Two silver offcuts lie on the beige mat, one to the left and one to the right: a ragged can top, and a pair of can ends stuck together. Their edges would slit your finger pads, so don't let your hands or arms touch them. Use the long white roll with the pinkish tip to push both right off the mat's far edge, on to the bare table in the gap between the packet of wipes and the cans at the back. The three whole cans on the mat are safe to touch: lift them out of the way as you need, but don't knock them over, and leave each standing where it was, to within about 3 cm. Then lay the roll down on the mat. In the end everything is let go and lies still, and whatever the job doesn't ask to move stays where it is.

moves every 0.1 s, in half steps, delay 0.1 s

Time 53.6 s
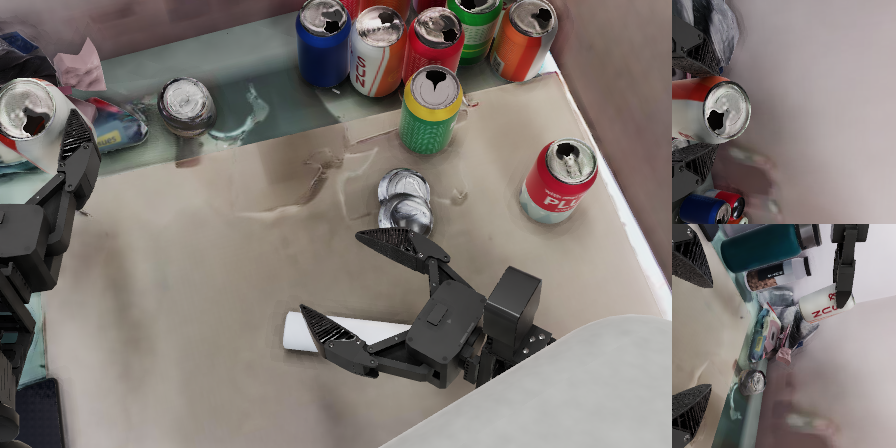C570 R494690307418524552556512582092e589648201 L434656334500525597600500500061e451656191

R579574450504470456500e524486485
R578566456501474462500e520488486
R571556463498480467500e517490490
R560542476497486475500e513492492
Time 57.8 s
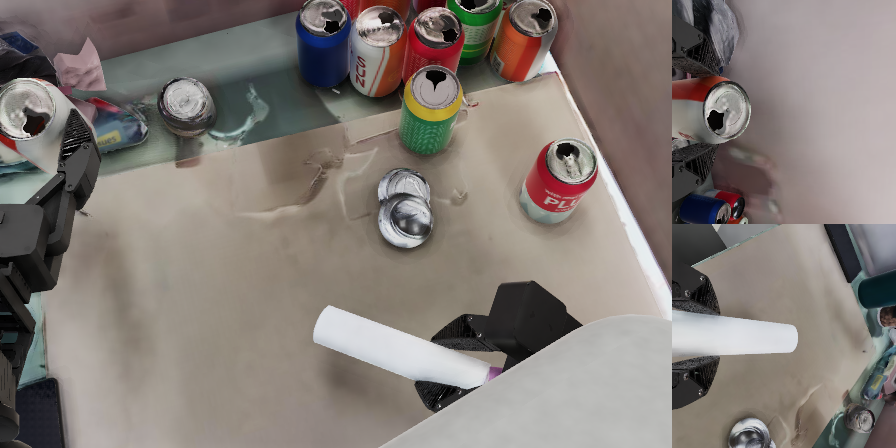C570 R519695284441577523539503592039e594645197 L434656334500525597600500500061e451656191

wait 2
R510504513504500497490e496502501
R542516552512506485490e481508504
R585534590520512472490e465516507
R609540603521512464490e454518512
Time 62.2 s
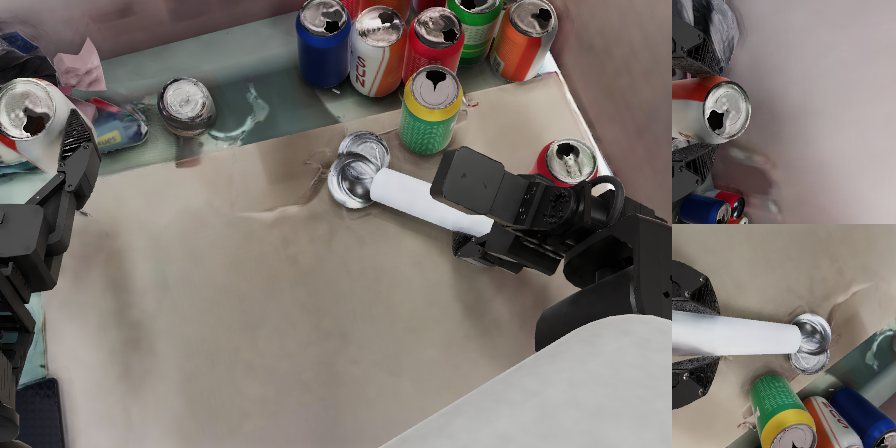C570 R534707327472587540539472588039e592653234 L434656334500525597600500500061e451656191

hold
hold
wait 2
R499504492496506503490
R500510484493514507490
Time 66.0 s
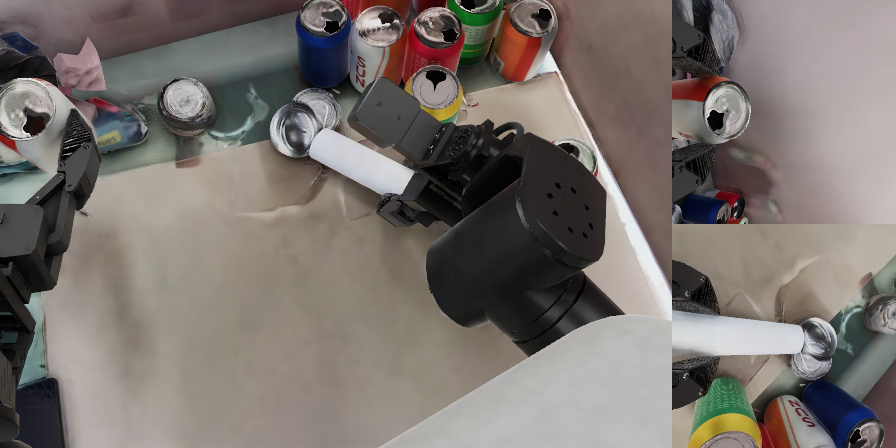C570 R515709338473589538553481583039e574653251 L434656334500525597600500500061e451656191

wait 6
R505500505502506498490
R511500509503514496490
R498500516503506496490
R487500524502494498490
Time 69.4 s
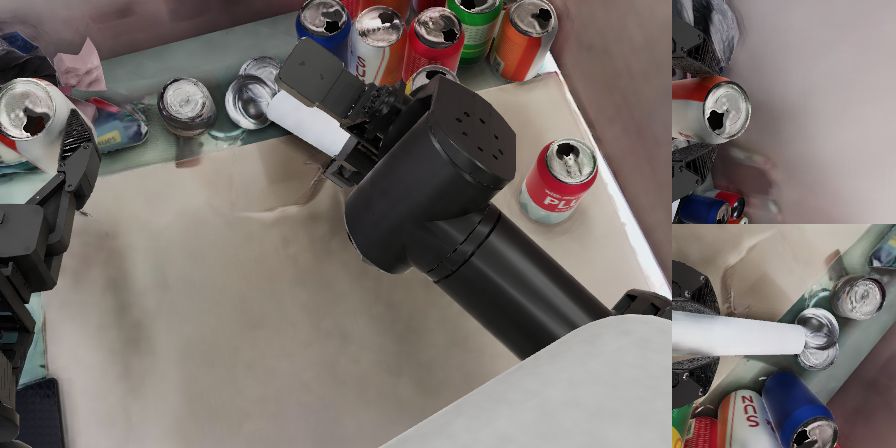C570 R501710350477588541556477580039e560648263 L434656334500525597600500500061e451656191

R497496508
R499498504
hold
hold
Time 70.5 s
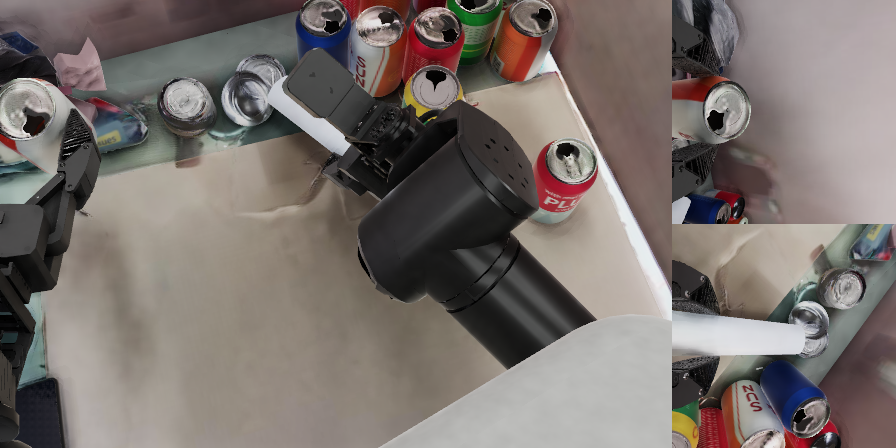C570 R502704349476582552563473572039e562651256 L434656334500525597600500500061e451656191

R501500490e510506487
R502500500
R502496502
R498496500
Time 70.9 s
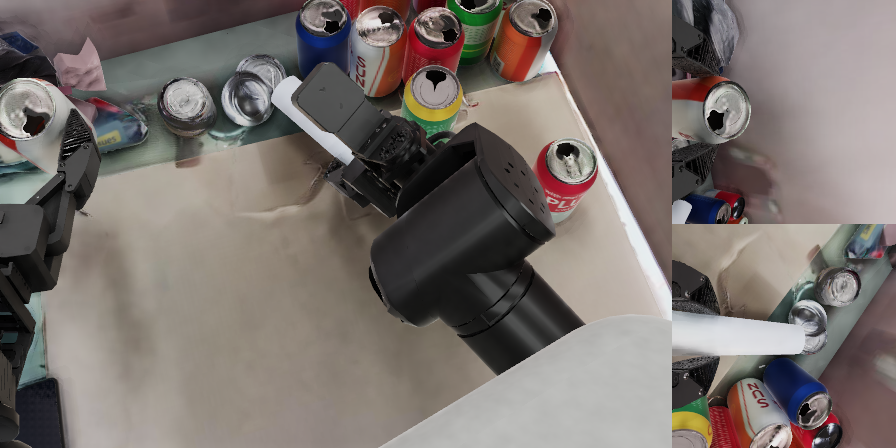C570 R503704348476581554566473570039e563653251 L434656334500525597600500500061e451656191

hold
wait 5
R499508492499502504490e504504486
R500526470499504510490e513512459
R506550442496508518490e526518427
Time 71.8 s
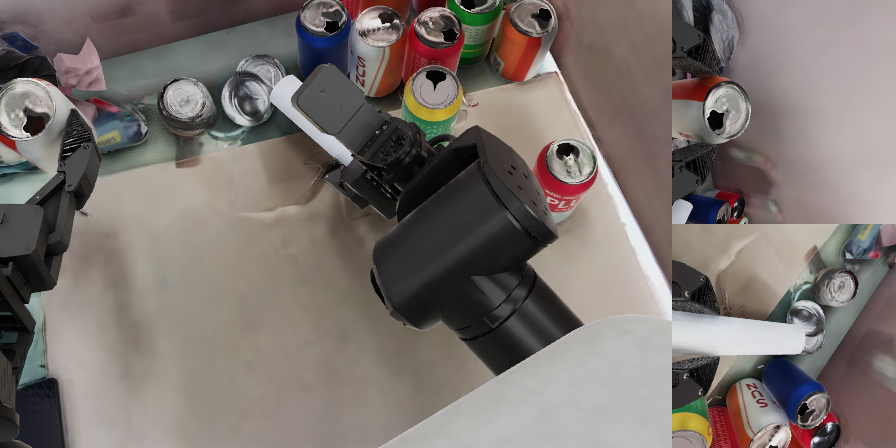C570 R502704347474580555567473570039e564653249 L434656334500525597600500500061e451656191

R520562422495516524490e536520398
R540560412495524526490e544512381
R558550413493530525490e544502377
R569536422493534521490e541492386
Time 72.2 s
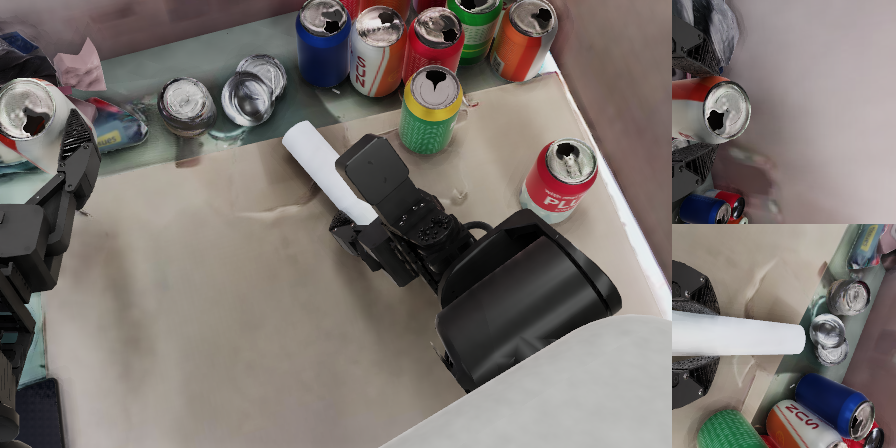C570 R505713332468575557578487561039e570656230 L434656334500525597600500500061e451656191

R566524440496532516490e534488408
R548514460497520508490e522488440
R525508481498508502490e509494475
R506500497
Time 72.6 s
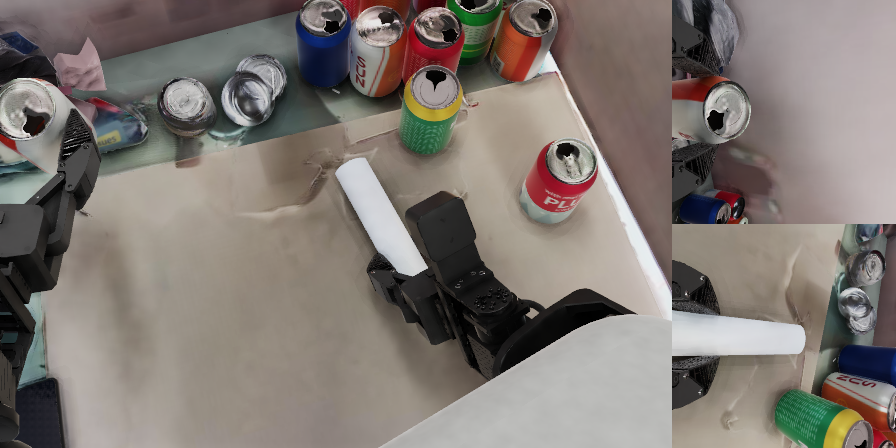C570 R516717322471574560589496546039e576655214 L434656334500525597600500500061e451656191

hold
hold
hold
R502500502500500500540
R502500502500500500540
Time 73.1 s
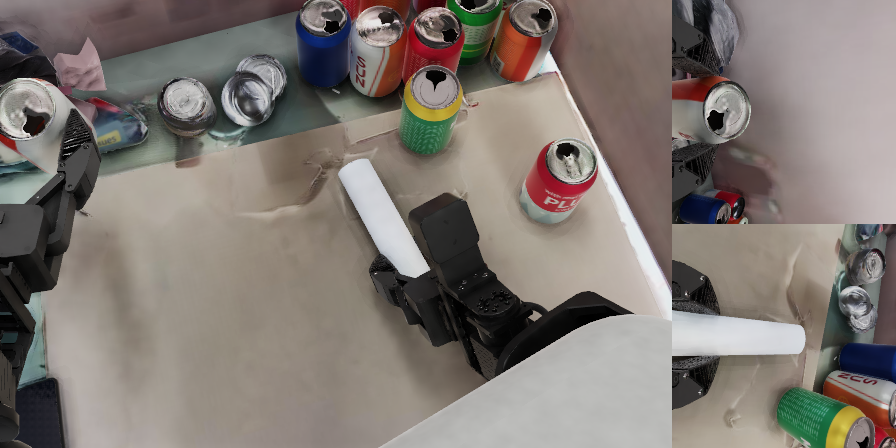C570 R516717322471574561589497546040e576654214 L434656334500525597600500500061e451656191

R500500500500500500540
R500500500500500500533
R500500500500500500519
R500502500500500500510
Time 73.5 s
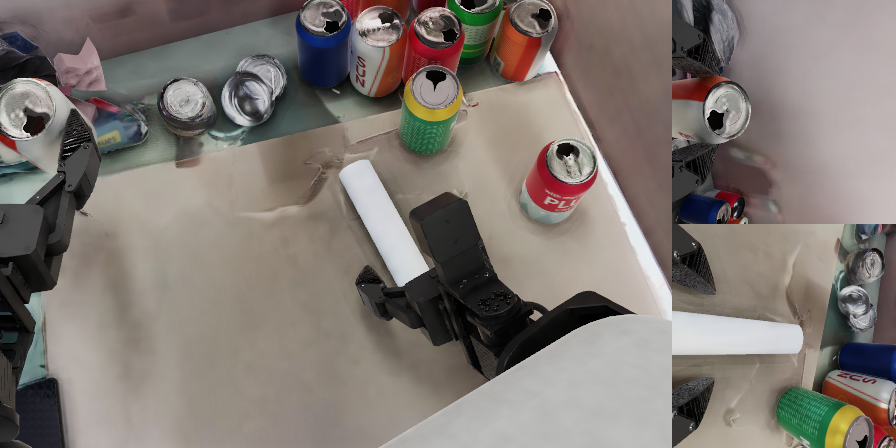C570 R516717322471574561589497546085e576654214 L434656334500525597600500500061e451656191

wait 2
R502504498
hold
R502488498
R500472498500502500500
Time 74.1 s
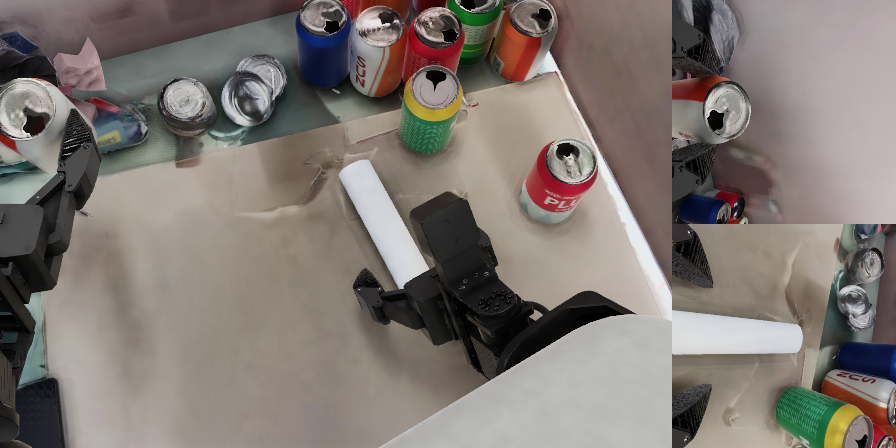C570 R516717322471574561589497546092e576654213 L434656334500525597600500500061e451656191

R500454498504512503500
R499448494505520505500e495496479
R497462490505520505500e502496482
R499476492506514501500
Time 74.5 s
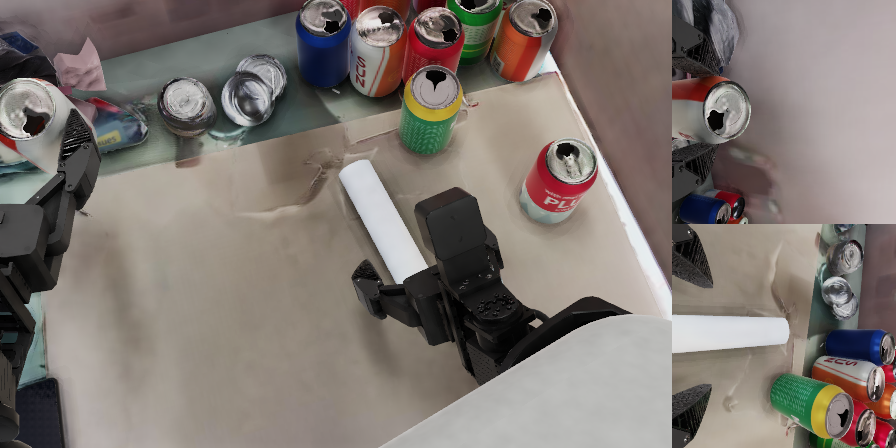C570 R517709322477572565593497536092e575654211 L434656334500525597600500500061e451656191

R497490492502508500500
R495496495
R498498500
hold
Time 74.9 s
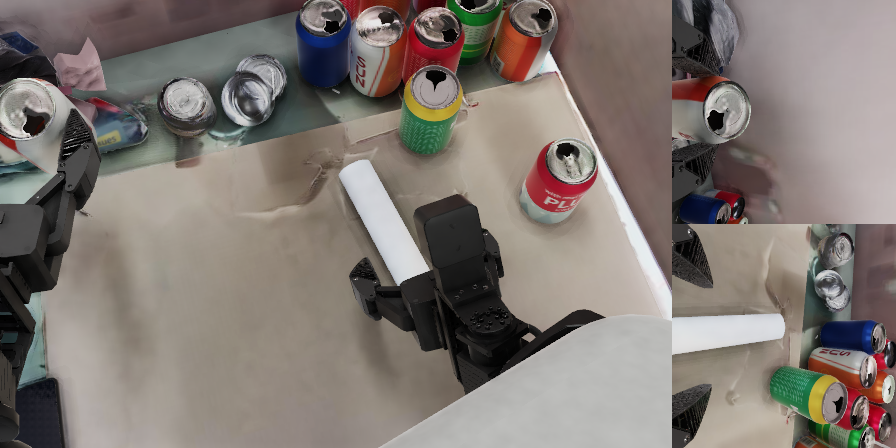C570 R517707321480571568595496532092e574653208 L434656334500525597600500500061e451656191

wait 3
R519490507504506503500e507498493
R580468523511524506500e524490471
R657444533517546506500e545478449
R702426527522556505500e555468437
R696422512522552501500e552466440
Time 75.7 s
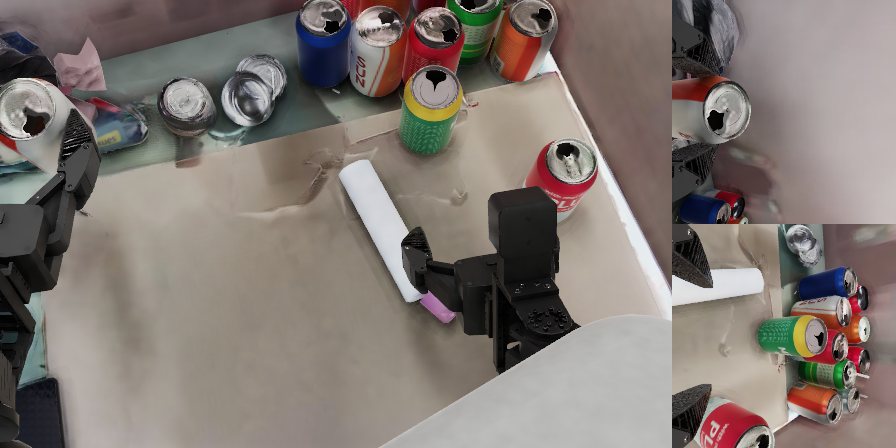C570 R537697326493563577600499509092e579651202 L434656334500525597600500500061e451656191

R637444500514534500500e536472458
R559478496504514499500e516488482
R516496498
hold
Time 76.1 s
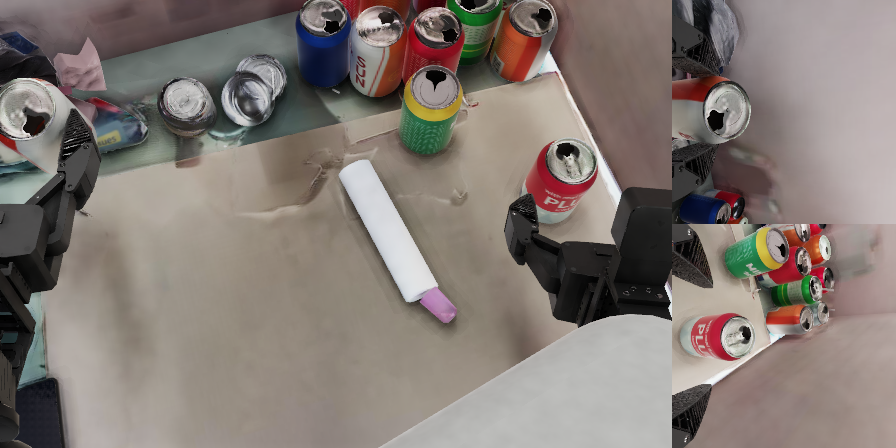C570 R560688327510556582599499488092e585646195 L434656334500525597600500500061e451656191

hold
hold
R502520518496498499500e497510520
R507562555488498500500e485532567
R515584587484500502500e476546606
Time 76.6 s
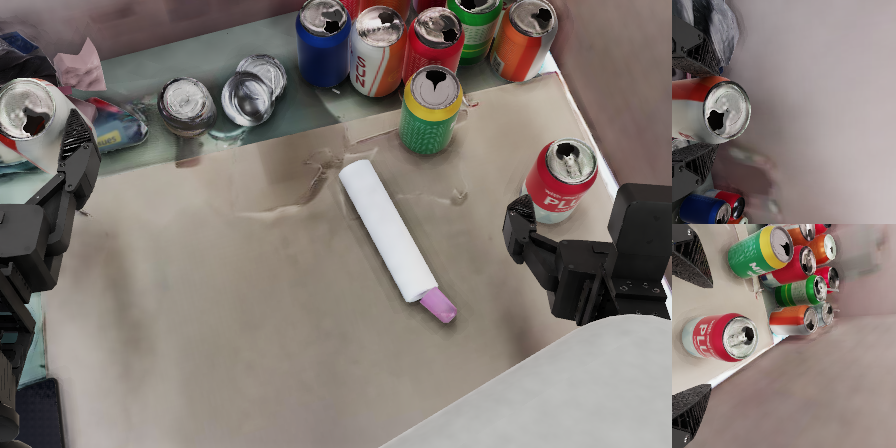C570 R560692329509559580599499490092e585648198 L434656334500525597600500500061e451656191

R514562578485502504500e476534594
R506522543494502503500e486516549
R502500516
hold
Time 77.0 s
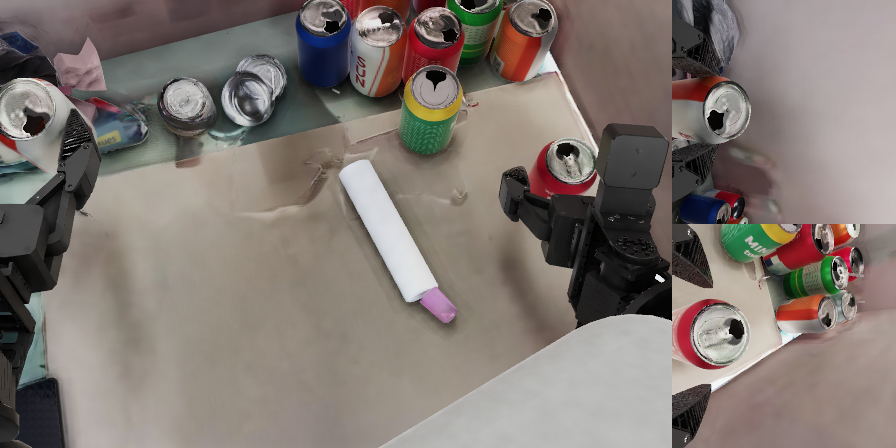C570 R562702340508565575599499489092e581654212 L434656334500525597600500500061e451656191

hold
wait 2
R498500500500500500460
R498500500500500500460
R500500500500500500460
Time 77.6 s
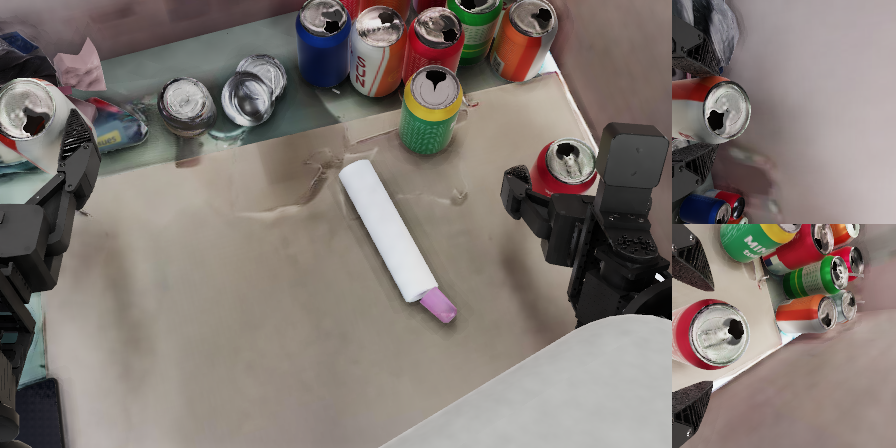C570 R561702340508565575599500489078e581654212 L434656334500525597600500500061e451656191

R500500500500500500460
R500500500500500500460
R500500500500500500460
R500500500500500500460
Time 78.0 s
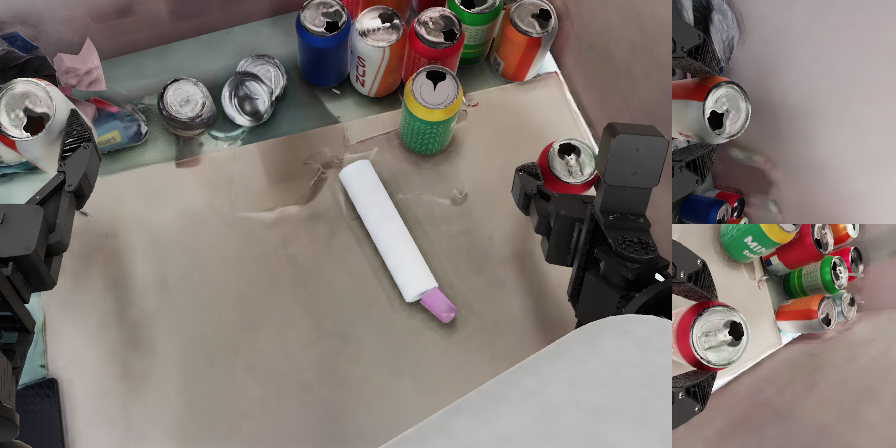C570 R561702340508565575599500489062e581654212 L434656334500525597600500500061e451656191

R492478499502502500490
R484454498
R460420499506506499490e492504513
R442398498508508499490e481506520
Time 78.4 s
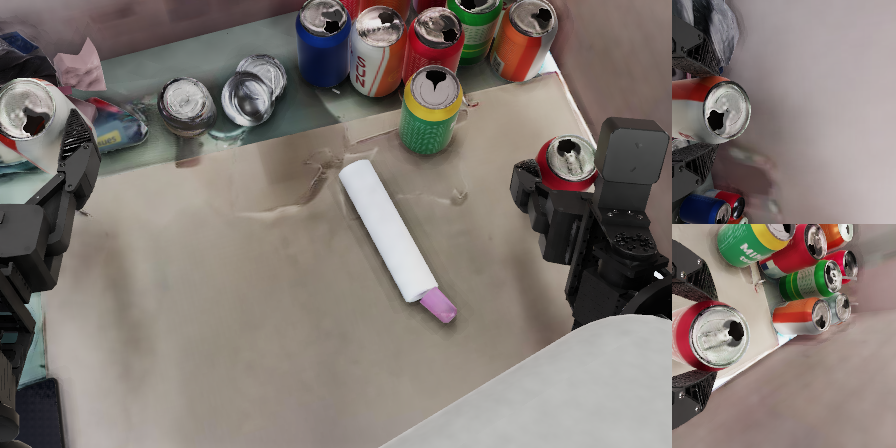C570 R560697339511565575599499487062e579654213 L434656334500525597600500500061e451656191

R428404497510506501490
R432412497510506501490
R456452494e491504519
R482480502
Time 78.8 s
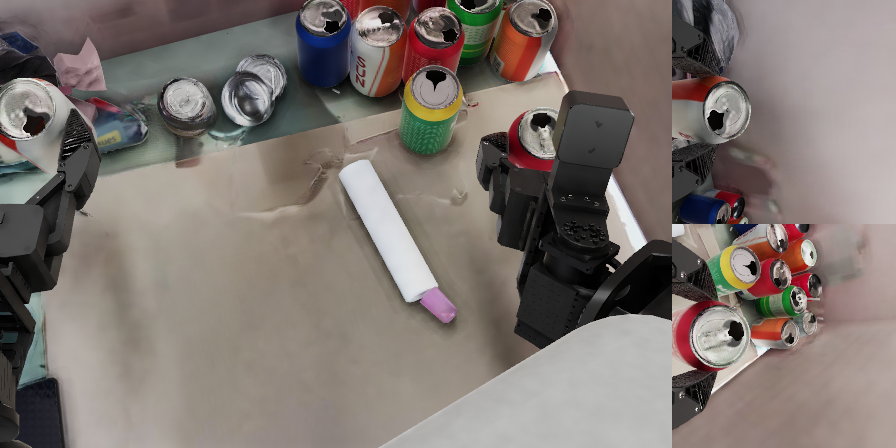C570 R548680338515561578598500481062e574655216 L434656334500525597600500500061e451656191

hold
hold
hold
R481500506502496500490e501502508
R431506521501482504490e498504528
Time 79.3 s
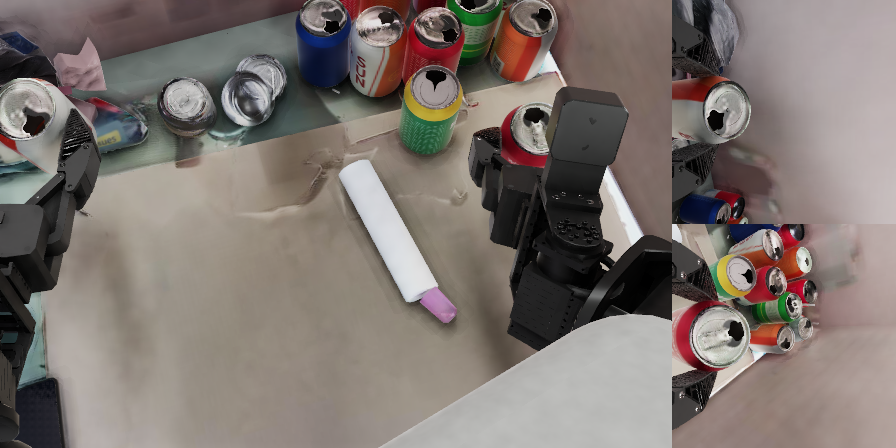C570 R547679339514560578598500482062e575655219 L434656334500525597600500500061e451656191

R362516536501464510490e499506556
R311520540503450510490e499506583
R286526532503440508490e499500599
R284536518501436504490e498494611
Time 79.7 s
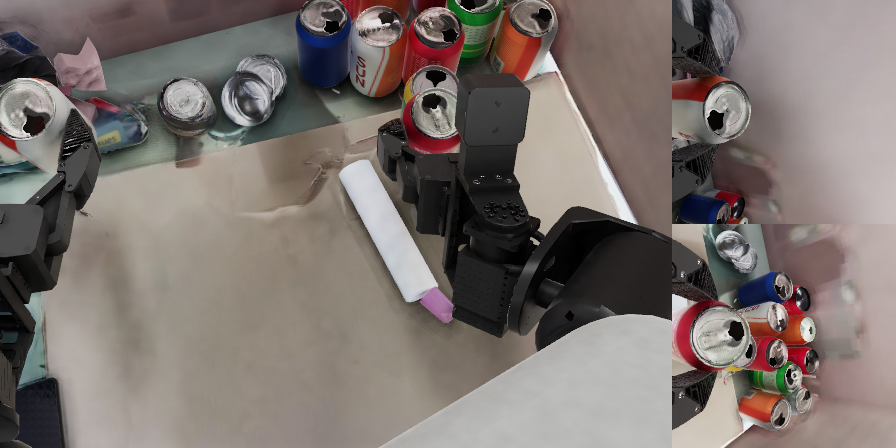C570 R517682345488560579599507510062e575656230 L434656334500525597600500500061e451656191

R308548505500438498490e499484615
R345560496499442490490e500476611
R392566496500450486490e501470601
R435562504500460486490e503470585
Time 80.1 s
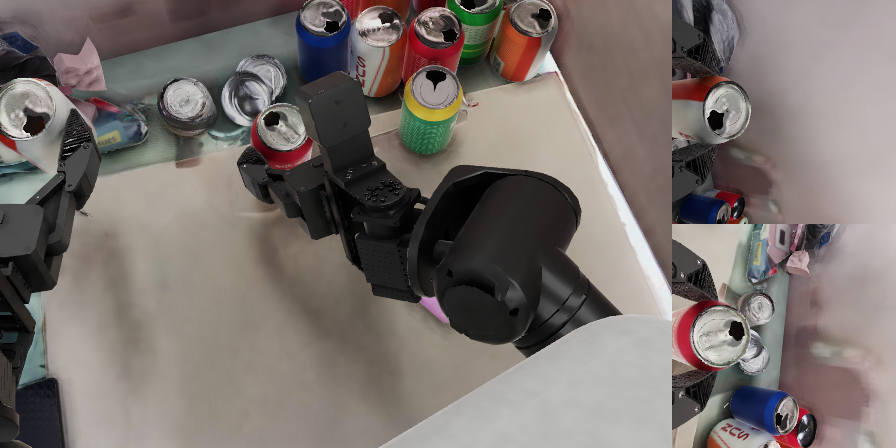C570 R480693345457561567586506550062e574653251 L434656334500525597600500500061e451656191

R469552508498472486490e502474565
R489532509499484490490e501482540
R496510503501494496490e500492518
hold
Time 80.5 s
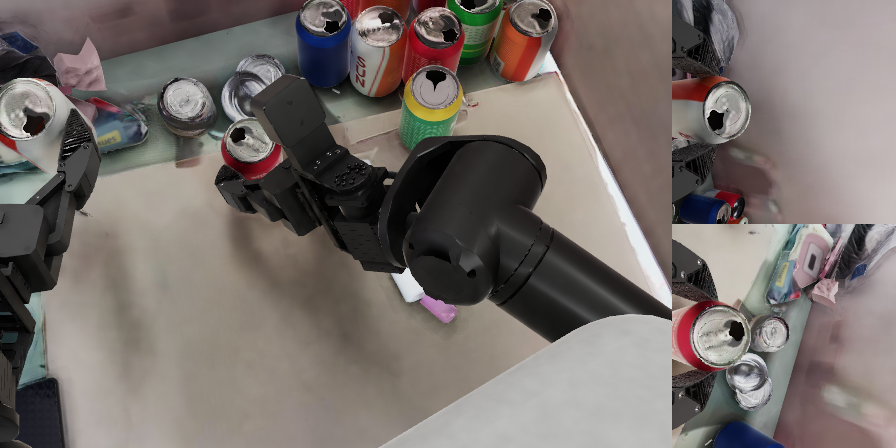C570 R474702346451565558576500565062e575649263 L434656334500525597600500500061e451656191

hold
hold
hold
R500500500500500500531
R500500500500500500531
